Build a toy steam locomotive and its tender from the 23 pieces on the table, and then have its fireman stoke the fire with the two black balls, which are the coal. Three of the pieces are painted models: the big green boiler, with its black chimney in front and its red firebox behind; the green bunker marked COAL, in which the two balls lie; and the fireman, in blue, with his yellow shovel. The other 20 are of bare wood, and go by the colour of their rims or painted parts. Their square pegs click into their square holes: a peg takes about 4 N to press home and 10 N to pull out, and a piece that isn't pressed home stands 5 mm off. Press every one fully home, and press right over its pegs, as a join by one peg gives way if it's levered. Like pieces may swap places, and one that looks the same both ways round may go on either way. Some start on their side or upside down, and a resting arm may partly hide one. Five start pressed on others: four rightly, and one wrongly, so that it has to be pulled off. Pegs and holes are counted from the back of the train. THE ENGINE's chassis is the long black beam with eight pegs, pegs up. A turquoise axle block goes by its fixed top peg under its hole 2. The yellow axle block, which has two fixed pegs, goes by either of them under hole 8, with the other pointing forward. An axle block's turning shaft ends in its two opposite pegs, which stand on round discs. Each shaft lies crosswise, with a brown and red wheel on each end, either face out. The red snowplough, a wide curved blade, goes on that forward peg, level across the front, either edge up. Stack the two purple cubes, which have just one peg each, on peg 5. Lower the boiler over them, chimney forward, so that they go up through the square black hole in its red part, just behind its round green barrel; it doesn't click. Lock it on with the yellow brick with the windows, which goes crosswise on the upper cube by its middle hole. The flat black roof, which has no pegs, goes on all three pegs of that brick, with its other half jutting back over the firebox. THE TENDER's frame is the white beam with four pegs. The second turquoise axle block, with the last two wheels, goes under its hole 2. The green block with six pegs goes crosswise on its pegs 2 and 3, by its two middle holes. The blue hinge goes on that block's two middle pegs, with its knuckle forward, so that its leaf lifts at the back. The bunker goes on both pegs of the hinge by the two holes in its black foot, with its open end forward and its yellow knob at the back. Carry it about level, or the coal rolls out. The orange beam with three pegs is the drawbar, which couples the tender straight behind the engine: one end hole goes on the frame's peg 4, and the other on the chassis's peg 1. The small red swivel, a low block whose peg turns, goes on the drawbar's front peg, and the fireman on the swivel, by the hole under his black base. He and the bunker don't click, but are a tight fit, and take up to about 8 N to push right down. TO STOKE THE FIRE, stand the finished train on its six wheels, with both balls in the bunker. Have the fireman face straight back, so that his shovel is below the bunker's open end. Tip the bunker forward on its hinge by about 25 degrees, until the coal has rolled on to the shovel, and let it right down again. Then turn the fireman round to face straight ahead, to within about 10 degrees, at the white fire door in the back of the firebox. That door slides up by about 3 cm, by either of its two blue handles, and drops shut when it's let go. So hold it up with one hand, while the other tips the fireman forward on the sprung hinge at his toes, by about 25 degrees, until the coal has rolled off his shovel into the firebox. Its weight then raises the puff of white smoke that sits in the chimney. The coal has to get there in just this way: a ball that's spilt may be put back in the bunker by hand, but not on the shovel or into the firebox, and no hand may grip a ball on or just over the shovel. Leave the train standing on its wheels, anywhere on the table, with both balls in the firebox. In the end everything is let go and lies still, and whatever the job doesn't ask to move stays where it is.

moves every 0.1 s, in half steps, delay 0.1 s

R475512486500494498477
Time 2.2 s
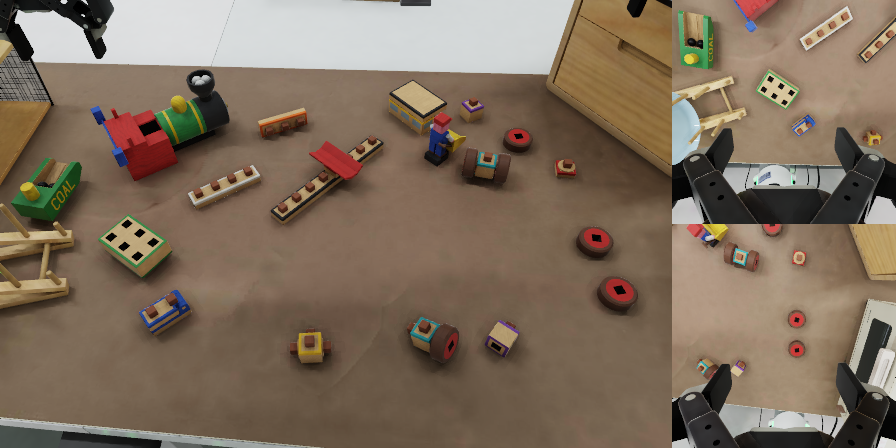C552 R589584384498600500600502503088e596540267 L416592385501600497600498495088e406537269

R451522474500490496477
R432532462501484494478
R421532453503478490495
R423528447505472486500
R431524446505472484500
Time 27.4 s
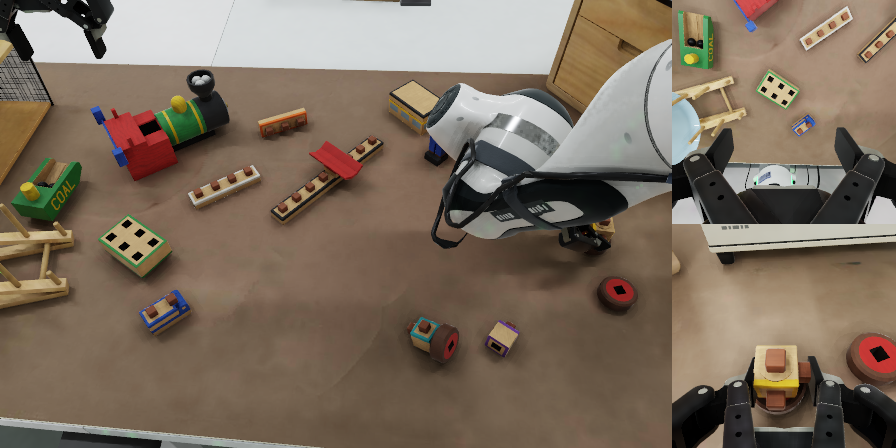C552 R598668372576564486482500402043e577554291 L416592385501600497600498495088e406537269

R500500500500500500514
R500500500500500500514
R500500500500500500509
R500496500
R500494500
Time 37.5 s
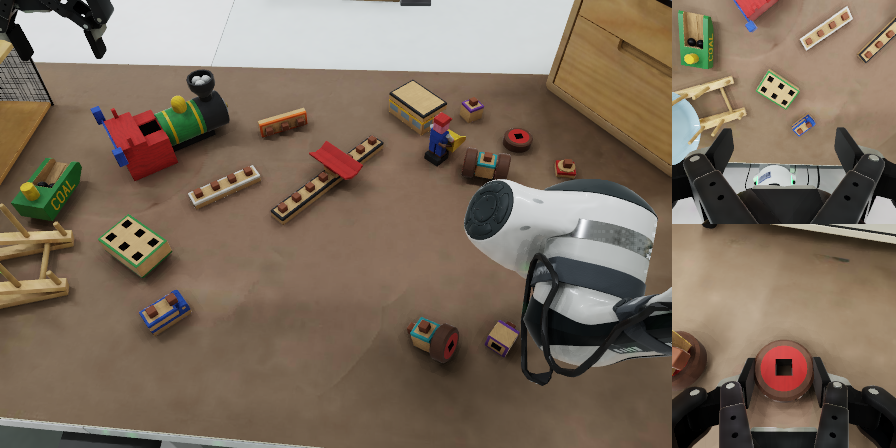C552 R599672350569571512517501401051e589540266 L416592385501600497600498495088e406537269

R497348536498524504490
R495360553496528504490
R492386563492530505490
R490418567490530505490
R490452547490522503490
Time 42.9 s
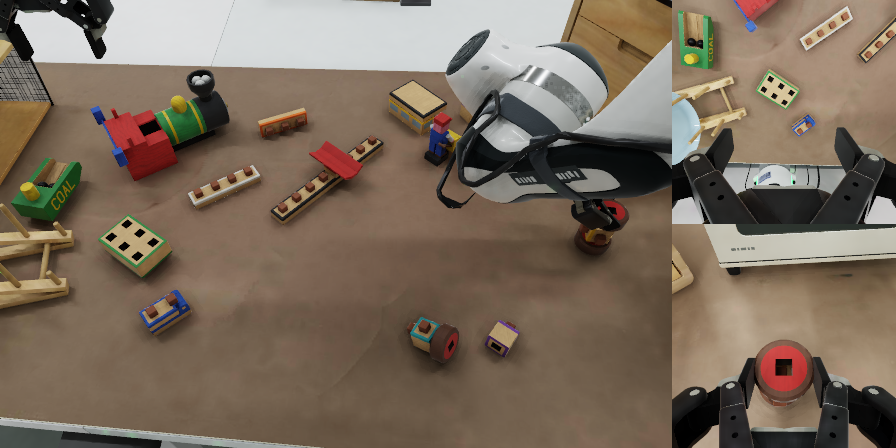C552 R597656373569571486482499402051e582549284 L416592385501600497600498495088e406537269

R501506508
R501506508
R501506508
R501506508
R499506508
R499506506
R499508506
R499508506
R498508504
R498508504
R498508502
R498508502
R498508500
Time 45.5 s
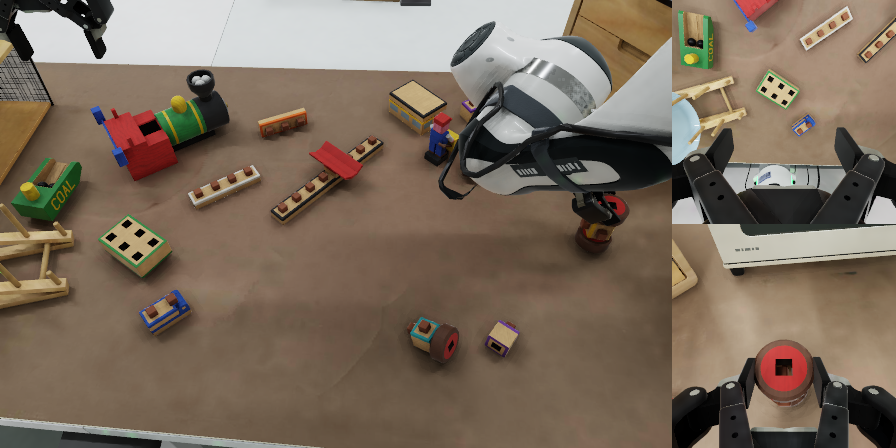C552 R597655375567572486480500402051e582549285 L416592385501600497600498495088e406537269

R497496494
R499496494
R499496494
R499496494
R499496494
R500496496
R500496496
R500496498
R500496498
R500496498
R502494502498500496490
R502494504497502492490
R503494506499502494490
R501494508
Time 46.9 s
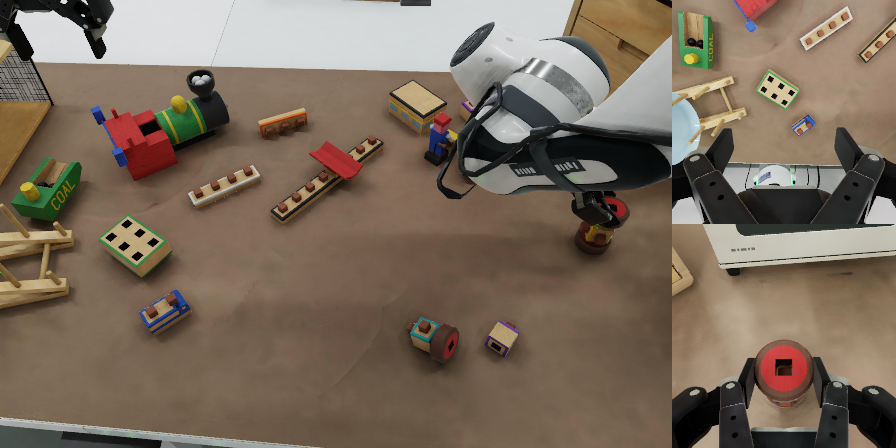C552 R597655374568572484479498402051e582549285 L416592385501600497600498495088e406537269

R503492508
R503490508
R503490508
R503492508
R503494506
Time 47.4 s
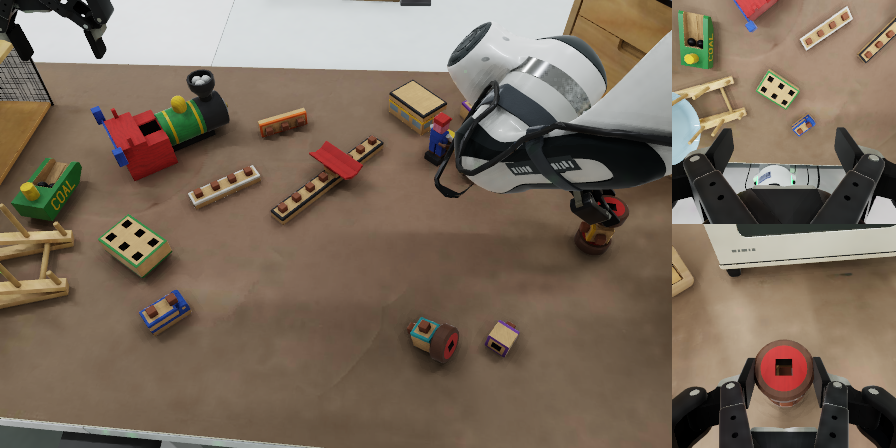C552 R597655375568571484479498402051e582550286 L416592385501600497600498495088e406537269

R502498504
hold
hold
R504498502
R504498502
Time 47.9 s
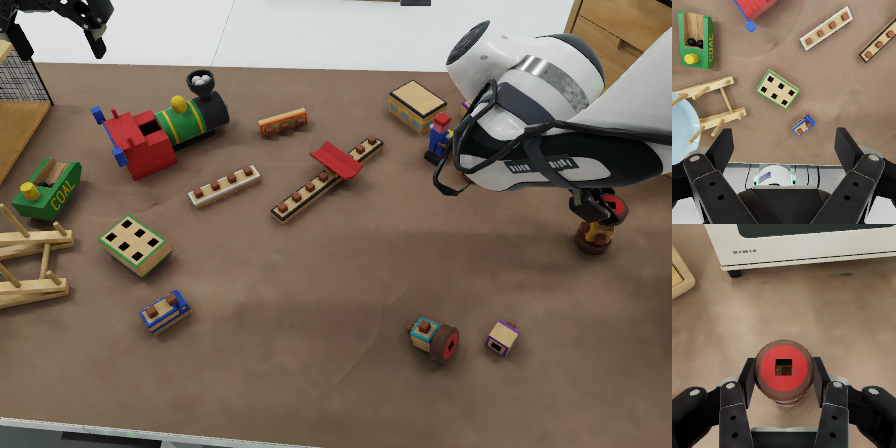C552 R597655375568571484478499402051e582550286 L416592385501600497600498495088e406537269

R504496502
hold
hold
hold
hold
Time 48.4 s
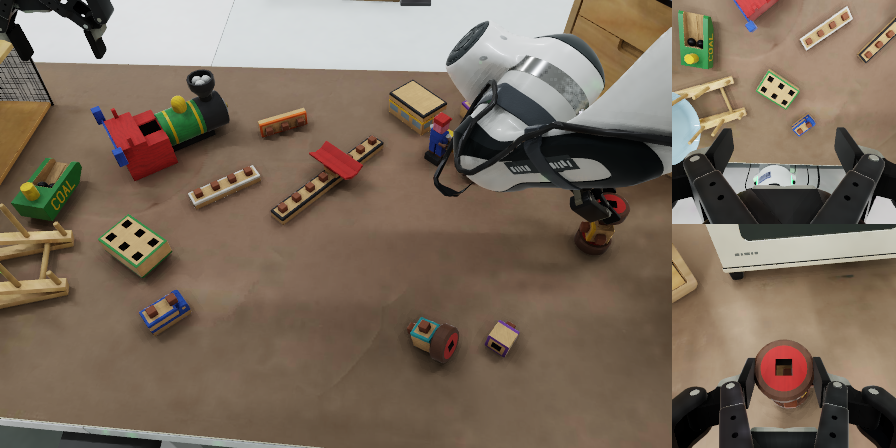C552 R597655375569571484478499402051e582550286 L416592385501600497600498495088e406537269

hold
R500502498
R500504498
R500504498
R500506498
R500506498
R500508498
R500508498
R500508498
R500510498
R500510498
R500510498
R500508500
R500508500
R500508500
R500510500
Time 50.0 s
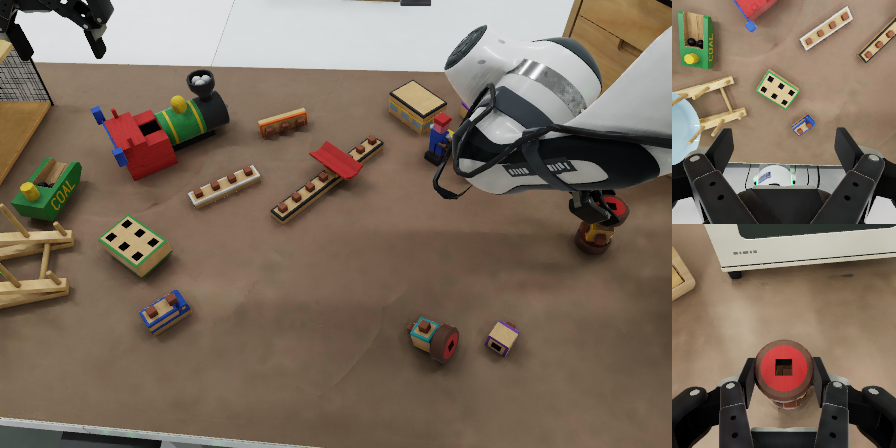C552 R598656375569570484478499402051e581550287 L416592385501600497600498495088e406537269

R500510500
R500510500
R500510500
R500510500
R500510500
R500510500
R500510500
R500510500
R500510500
R500510500
R500510500
R500510500
R500510500
R500510500
R500504500
R500498500
R500492500
R500486500
R500486500
R500486500
R500486500
R500486500
R500488498
R500488498
R500490496
R502492496
R501496494
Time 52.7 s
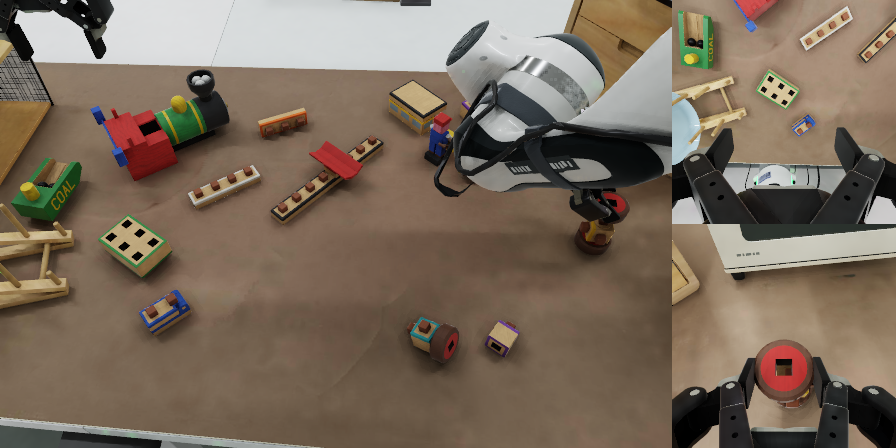C552 R597654376569571485478501402051e582550286 L416592385501600497600498495088e406537269

R501498494
R501500494
R502500496
hold
hold
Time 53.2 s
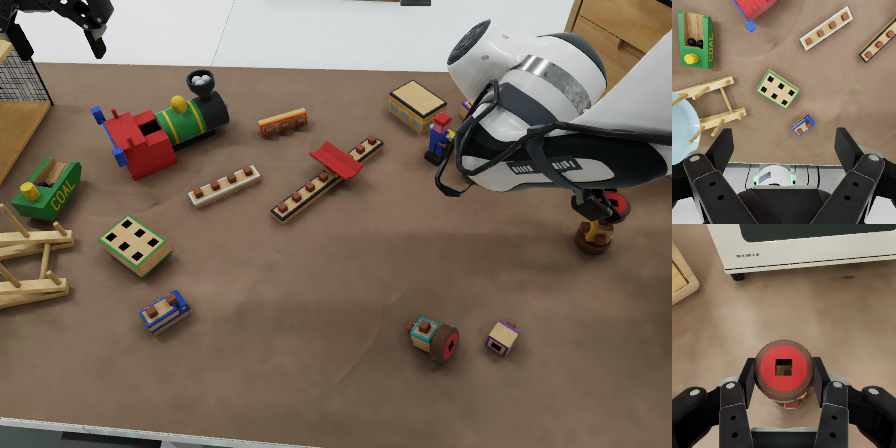C552 R598654375569571485479500402051e582550286 L416592385501600497600498495088e406537269

hold
R500504498
R498508500498502504490
R498508500
R498508500
R496506500
R496506500
R496506500
R496506502
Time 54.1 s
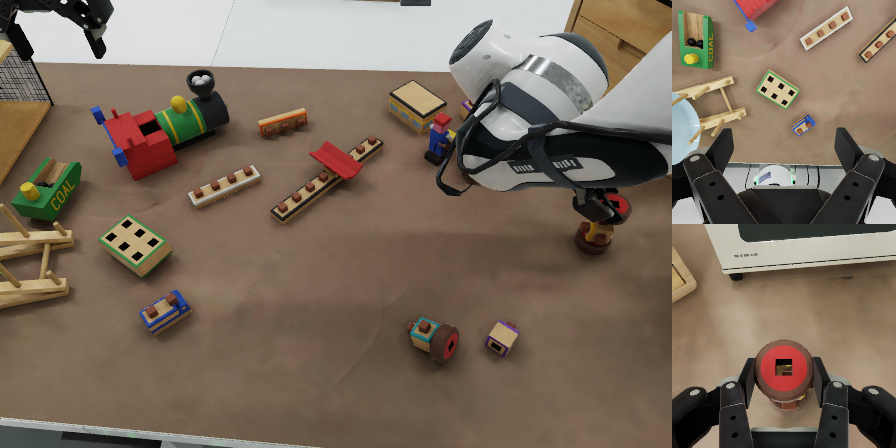C552 R598654375569571484479499402051e582550286 L416592385501600497600498495088e406537269

R496504504
R496504504
R497504506
R499502506
R499502506
R499502506
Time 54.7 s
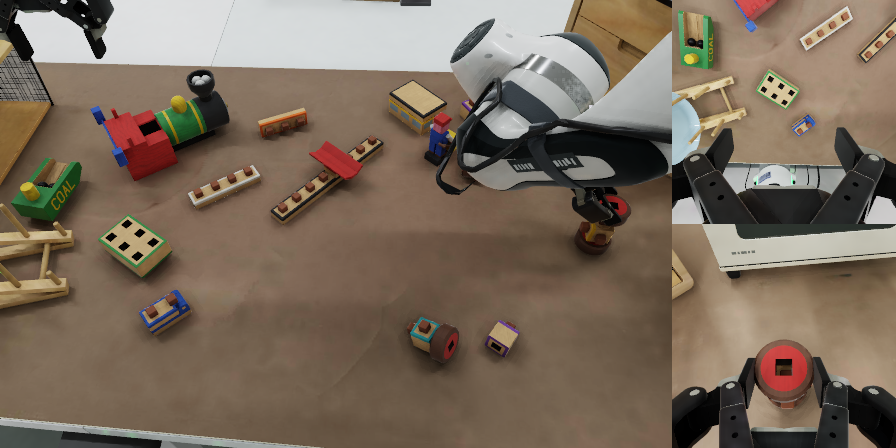C552 R598655375568572484478498402051e582550286 L416592385501600497600498495088e406537269

R498502504
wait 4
R498502502
R498504502
R500504502
R500506502
R500506502
R500504500
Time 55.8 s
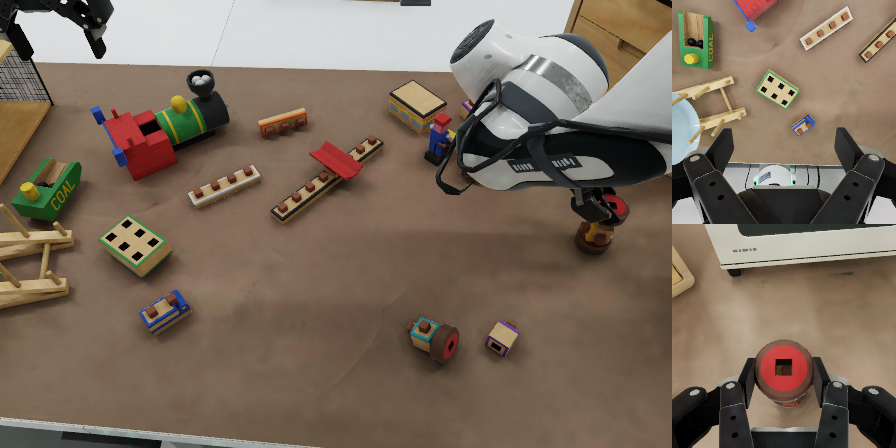C552 R598655375568572484478499402051e582550286 L416592385501600497600498495088e406537269

R500504500
hold
R500506500
R500506500
R500508500
R500508500
R500508500
R500508500
R500508500
R500508500
R500508500
R500508500
R500508500
R500508500
R500508500
R500508500
R500508500
R500508500
R500502500
R500496500
R500492500
R500486500
R500486500
R500486500
R500486498
R500486498
R500486498
R502486498
R502488498
R502488496
R503490494
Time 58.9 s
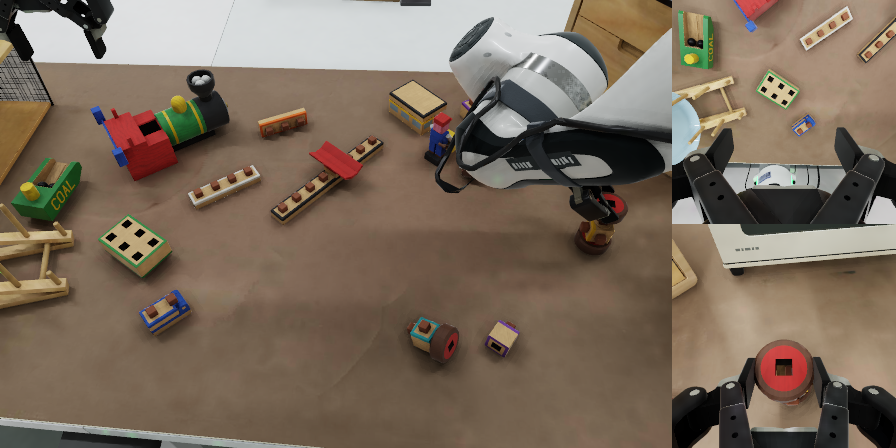C552 R597655376567572484478499402051e582550286 L416592385501600497600498495088e406537269

R503492492
R503492492
R501496494
R500498496
R500500496
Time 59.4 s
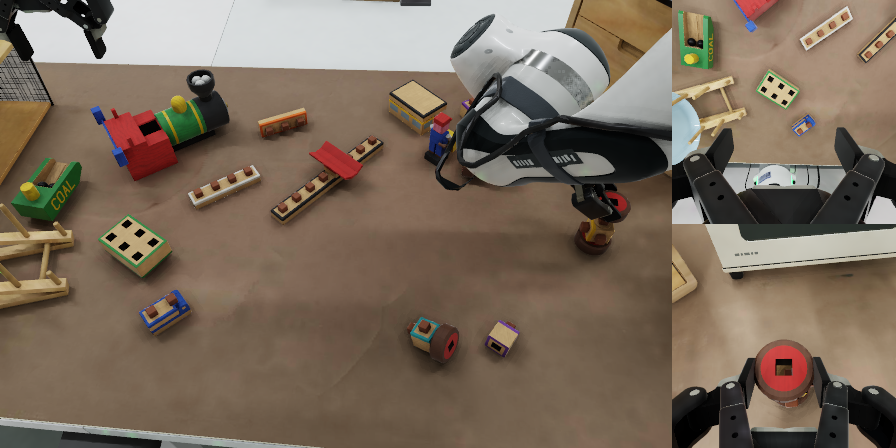C552 R598654376568572484478499403051e582550286 L416592385501600497600498495088e406537269

R500502496
R500502496
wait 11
R498504504500498498490
R498508504500498496490
R499508506
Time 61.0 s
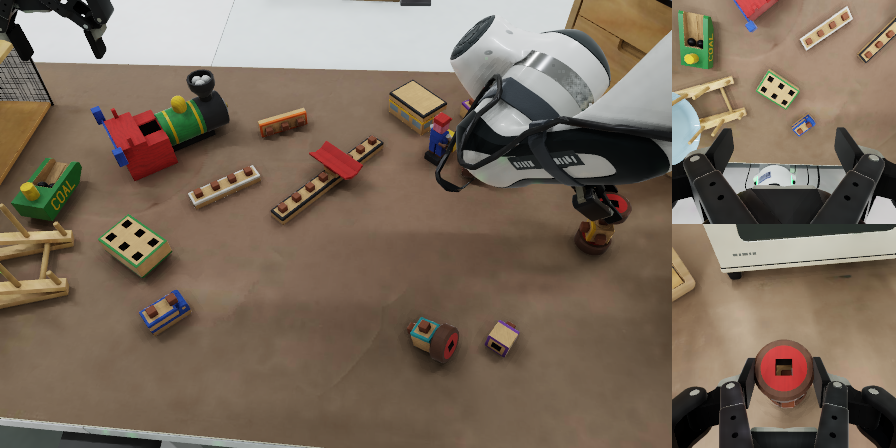C552 R597654375568572484478498402051e582549285 L416592385501600497600498495088e406537269

R501506506
R503506508
R505504508
R505504508
R505504510
R505504510
R505504510
R503502510
R503500510
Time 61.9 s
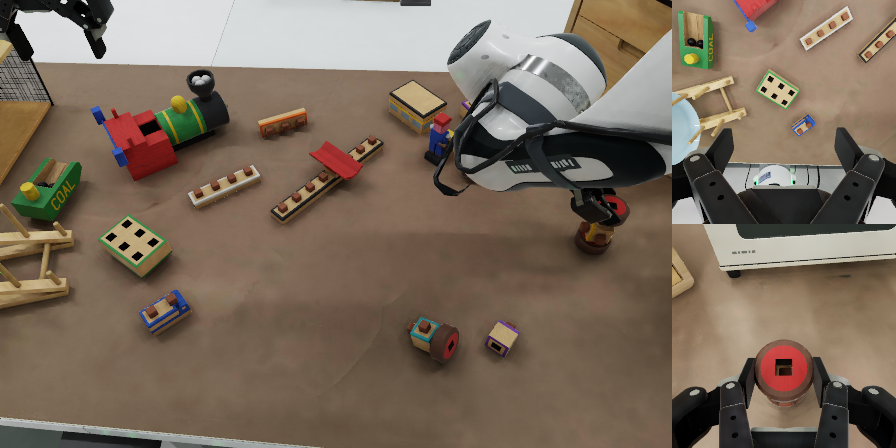C552 R597655375568571484479498402051e582550286 L416592385501600497600498495088e406537269

R501500508
R499498508
R499498506
R498498504
hold
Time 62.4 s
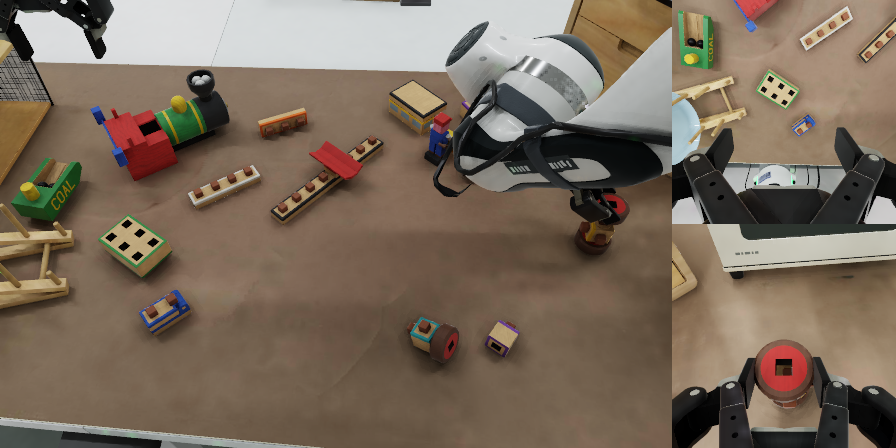C552 R597655376569571484479499402051e582550286 L416592385501600497600498495088e406537269

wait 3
R502502496500502502490
R504502496
R502502496
R500502496
R500504496
